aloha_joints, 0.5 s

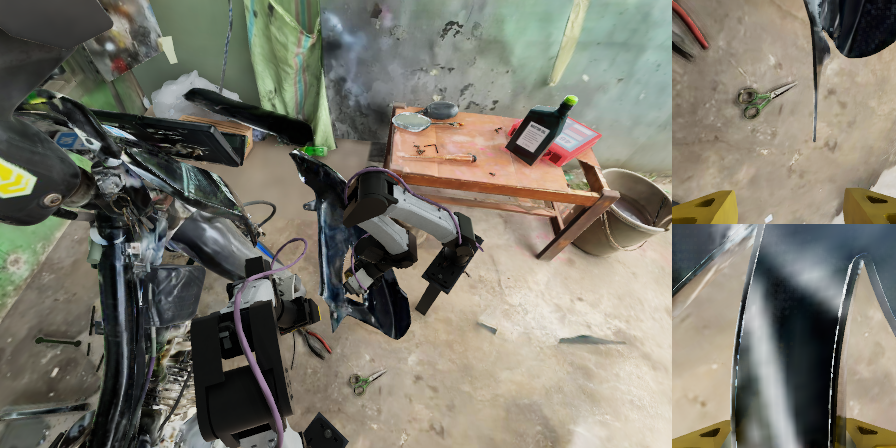R joints 34 150 19 75 -7 -56, 213 -139 217, 40 42 -81, 91 -5 42, 35. L joints -35 106 54 -37 29 4, 194 80 383, -27 -40 -88, -55 -68 48, 40. Camera -28 231 1151, 38 -45 -81, -76 -64 0
[-0.604, 1.850, 0.936, -0.654, 0.502, 0.064, 0.42, 0.602, 2.618, 0.339, 1.316, -0.120, -0.978, 0.37]

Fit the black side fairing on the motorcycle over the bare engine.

[-0.618, 1.922, 0.955, -0.633, 0.550, 0.105, 0.42, 0.654, 2.542, 0.315, 1.392, -0.013, -0.994, 0.10]
